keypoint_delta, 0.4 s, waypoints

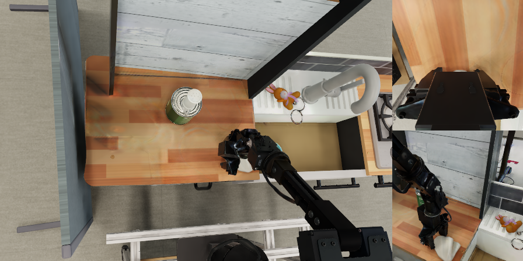R 259 695 95, -1 100 1, 9 -1 100, 41. Camera 710, 25 95 20, 97 -26 0

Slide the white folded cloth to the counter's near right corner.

R493488499503500495503501504
